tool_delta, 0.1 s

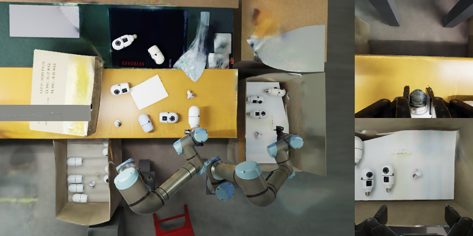R 817 2060 -215, -1 100 0, -1 0 -100, 87. L 264 1991 -166, 0 100 0, -100 0 0, 27. Camera 2660, 8 100 -4, 100 -8 0

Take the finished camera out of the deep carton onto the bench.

R500500500500500500501 L500500538500500500473
